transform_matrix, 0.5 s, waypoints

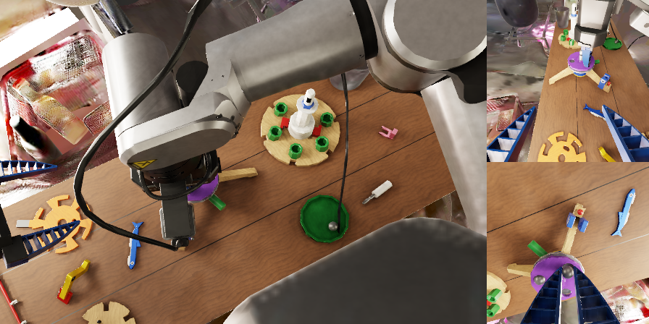R 360 10 235, 0 0 -100, 33 95 0, 15. L 404 182 296, 3 -86 -51, -100 -4 1, 91. Camera 131 19 878, 32 -16 -93, -45 -89 0
right matrix: -0.945 0.326 0.002 0.360 0.326 0.945 -0.005 0.010 -0.003 -0.004 -1.000 0.235; gripper: 0.015
left matrix: 0.024 -0.999 0.027 0.404 -0.509 -0.035 -0.860 0.182 0.860 0.007 -0.510 0.296; gripper: 0.091

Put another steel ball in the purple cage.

right matrix: -0.946 0.324 0.002 0.359 0.324 0.946 -0.004 0.011 -0.003 -0.003 -1.000 0.235; gripper: 0.028
left matrix: 0.024 -0.999 0.027 0.404 -0.510 -0.035 -0.859 0.181 0.860 0.007 -0.511 0.296; gripper: 0.092
